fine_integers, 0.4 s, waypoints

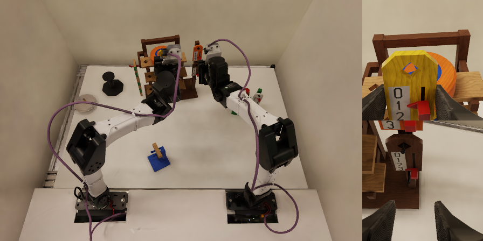R 497 -118 251, 92 19 -35, 21 -98 2, 32. L 449 48 378, 97 17 16, 18 -98 -6, 40. Camera -166 -8 964, 50 -1 -86, 0 -100 1
49715,-11780,25087,-24846,-2827,-17254,3230,44865,4820,37776,-19234,-1008,-22508,4009

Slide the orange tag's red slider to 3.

50774,-11190,27868,-22616,-2438,-19455,3172,44849,4827,37782,-19233,-1004,-22502,3820
